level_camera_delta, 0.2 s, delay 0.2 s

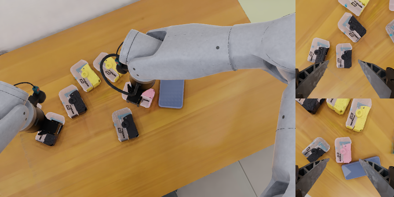R -16 910 283, -3 100 1, 38 1 92, 78. L -291 911 172, 2 100 5, 94 0 -34, 78. Camera 987, 0 96 27, 100 0 0

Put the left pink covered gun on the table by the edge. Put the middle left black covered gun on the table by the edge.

R492508495498496496500 L499506500494504502500
